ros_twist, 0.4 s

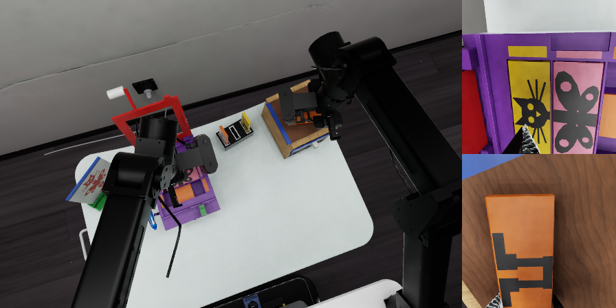R 472 -293 138, 0 0 -100, 97 -25 0, 33. L 471 74 153, 26 -7 -96, -96 5 -26, 0. Camera 303 -3 807, 21 -9 -97, -34 -94 1

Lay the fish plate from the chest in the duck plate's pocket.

right_twist: {linear: {x: -0.064, y: 0.070, z: 0.071}, angular: {x: 0.22, y: -0.35, z: -0.06}}
right_gripper: {position: 0.022}
left_twist: {linear: {x: 0.000, y: 0.000, z: 0.000}, angular: {x: 0.00, y: 0.00, z: 0.00}}
left_gripper: {position: 0.000}
